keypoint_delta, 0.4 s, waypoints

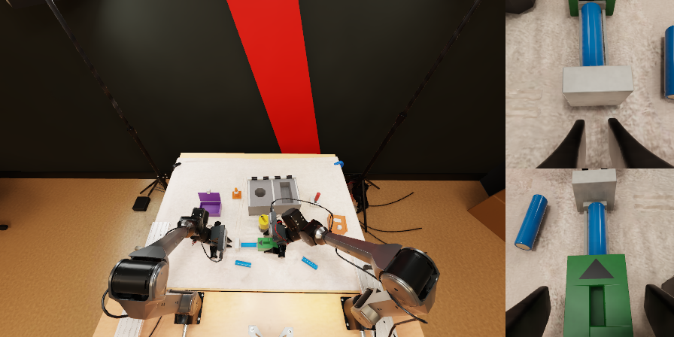R 37 828 285, -70 71 0, 0 0 100, 67. L -124 848 288, 62 79 0, 0 0 -100, 15. Camera 876, -2 77 63, 100 3 0

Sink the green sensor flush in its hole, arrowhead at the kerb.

R500500500500500541500500459 L500500500500500500500500500
